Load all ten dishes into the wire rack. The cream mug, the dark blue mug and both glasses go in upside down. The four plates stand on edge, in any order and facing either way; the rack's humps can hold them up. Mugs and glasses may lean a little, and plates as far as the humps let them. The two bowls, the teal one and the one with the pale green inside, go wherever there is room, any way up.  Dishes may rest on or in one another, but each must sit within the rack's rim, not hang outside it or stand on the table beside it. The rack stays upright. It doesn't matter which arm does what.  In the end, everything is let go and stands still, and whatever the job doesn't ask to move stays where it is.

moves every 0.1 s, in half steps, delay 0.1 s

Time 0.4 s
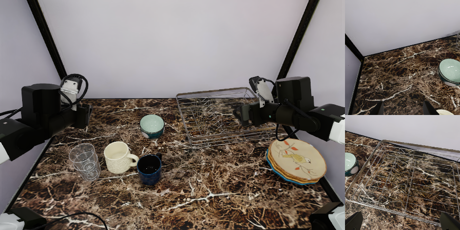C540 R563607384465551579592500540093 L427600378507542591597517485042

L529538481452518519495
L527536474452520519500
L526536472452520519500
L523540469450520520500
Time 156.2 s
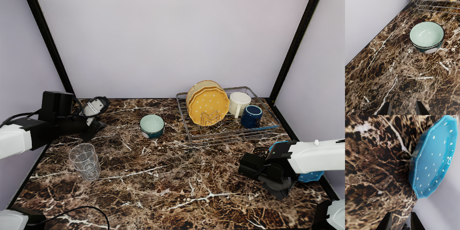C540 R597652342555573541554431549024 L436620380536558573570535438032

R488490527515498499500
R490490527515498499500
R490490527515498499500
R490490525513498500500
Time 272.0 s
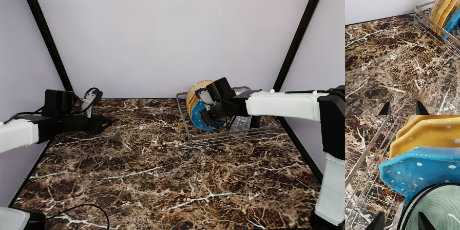C540 R534634405478573564584481551041 L441622384552555565584481449031

R500498494
R498498494
R498498494
R498498494
R501498496
R503498497
R503496497
R502494499
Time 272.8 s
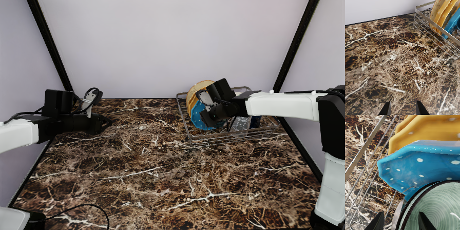C540 R535635405478574564584481551042 L441622384552555565584481449031

R500492500
R501490502
R501490502
R501490502
R498490501
R498492501
R498492501
R498492501
R498494501
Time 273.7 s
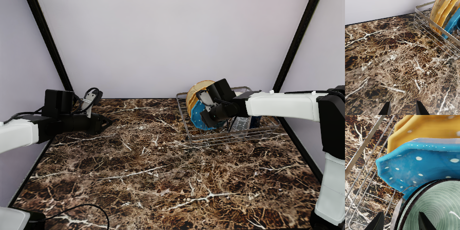C540 R535635405479574564584481550042 L441622384552555565584481449031

R498496501
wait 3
R502492493495500498500
R505482485492500494500
R503454484492500494500
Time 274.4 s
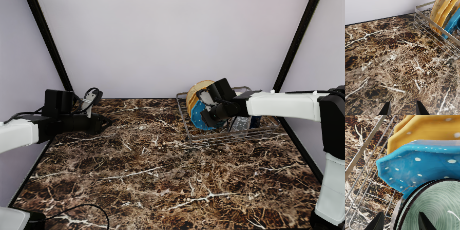C540 R536635404479574563584481550042 L441622384552555565584481449031

R496424489
R479390507509500507500
R471374519518500515500
R483380512526500520500
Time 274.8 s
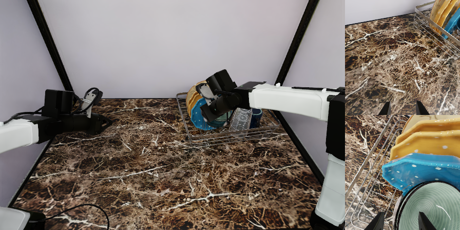C540 R534625404478574563584481551042 L441622384552555565584481449031

R499386504532500525500
R511384494535500528500
R513378489541500532500
R513388489538500531500
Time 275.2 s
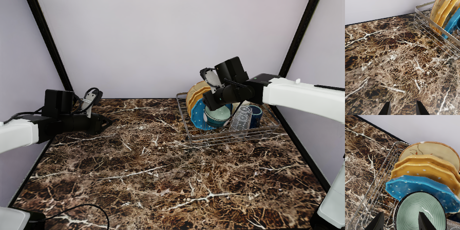C540 R534608403471562573586484548042 L441622384552555565584481449031

R515404488535500528500
R507440495523500517500
R499470504514500510500
R494494513506500504500
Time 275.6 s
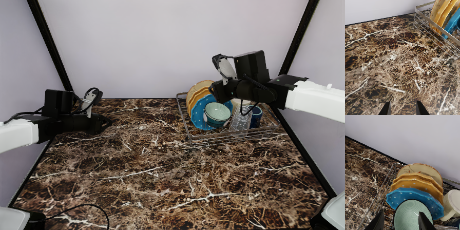C540 R537593399464545582588487546042 L441622384552555565584481449031

R494508513
R493512511
R493512511
R495512510
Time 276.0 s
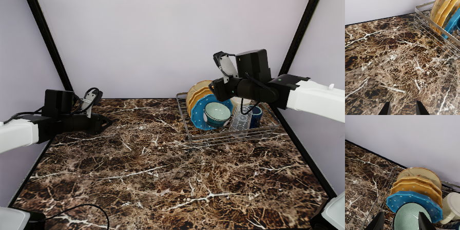C540 R537591400463543582588488546042 L441622384552555565584481449031

R495516510
R496518508
R497516503
R498510501
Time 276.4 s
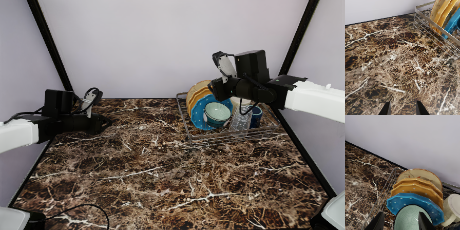C540 R536592401463543583588488545042 L441622384552555565584481449031

hold
hold
hold
hold
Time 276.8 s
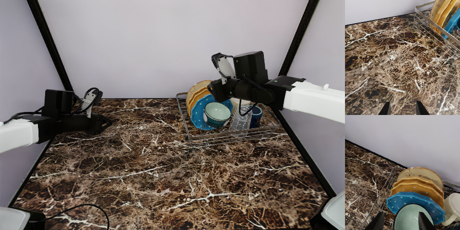C540 R536593401463543582588488546042 L441622384552555565584481449031

hold
hold
hold
hold
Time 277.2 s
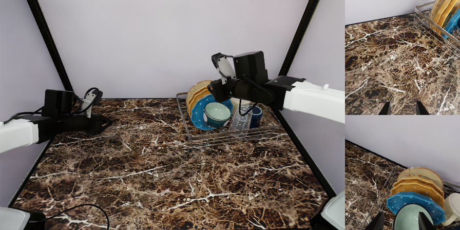C540 R536593401463543582588488546042 L441622384552555565584481449031

hold
hold
hold
hold
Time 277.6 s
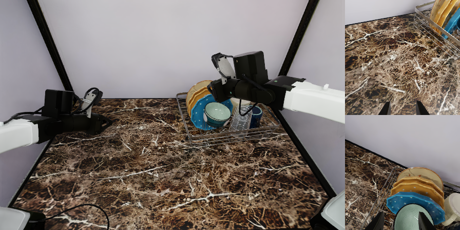C540 R536593401463543582588488546042 L441622384552555565584481449031

hold
hold
hold
hold
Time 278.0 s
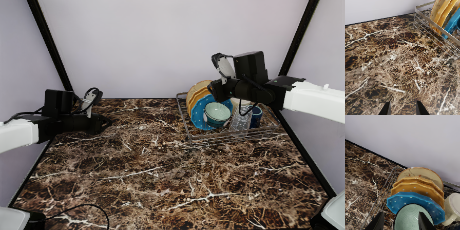C540 R536593401463543582588488546042 L441622384552555565584481449031

done
